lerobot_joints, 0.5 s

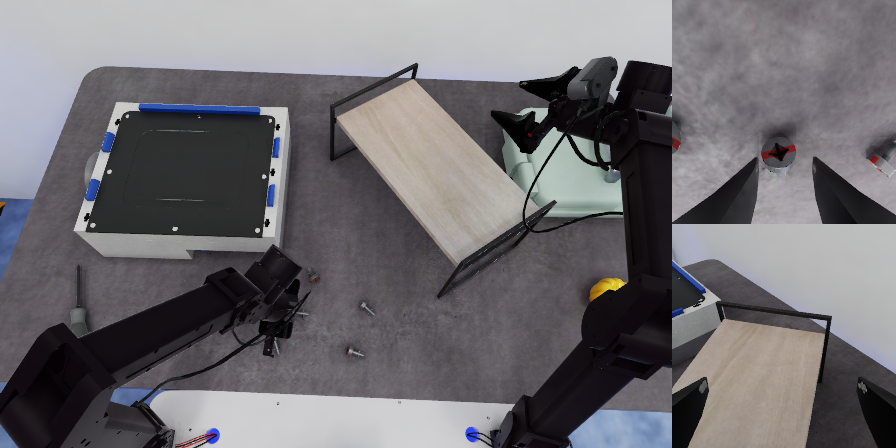R joints -15 109 107 -36 -57 -34, 507 -291 307, 62 70 -35, 74 -67 -3, 88. L joints -40 90 48 -28 6 -121, 233 78 30, 18 -27 -94, 96 -16 23, 31. Camera -6 6 861, 45 -1 -89, 0 -100 1
{"right_j1.pos": -14.9, "right_j2.pos": 108.9, "right_j3.pos": 106.8, "right_j4.pos": -36.3, "right_j5.pos": -57.1, "right_j6.pos": -33.8, "right_grip.pos": 100, "left_j1.pos": -40.0, "left_j2.pos": 90.3, "left_j3.pos": 48.0, "left_j4.pos": -28.3, "left_j5.pos": 5.7, "left_j6.pos": -120.7, "left_grip.pos": 35}

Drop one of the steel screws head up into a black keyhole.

{"right_j1.pos": -14.9, "right_j2.pos": 108.9, "right_j3.pos": 106.8, "right_j4.pos": -36.3, "right_j5.pos": -57.1, "right_j6.pos": -33.8, "right_grip.pos": 100, "left_j1.pos": -40.1, "left_j2.pos": 91.8, "left_j3.pos": 46.3, "left_j4.pos": -24.9, "left_j5.pos": 5.5, "left_j6.pos": -121.1, "left_grip.pos": 0}
